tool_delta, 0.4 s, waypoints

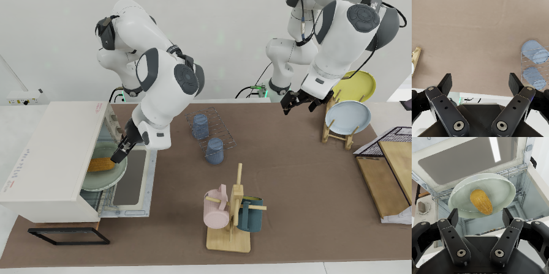R -251 590 392, -62 78 -4, -21 -21 -95, 74. L 317 568 544, -4 99 15, -99 -2 -17, 88. Camera 916, 1 80 61, 100 -1 0

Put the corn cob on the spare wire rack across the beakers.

R484498555492488453501 L500500500500500500500
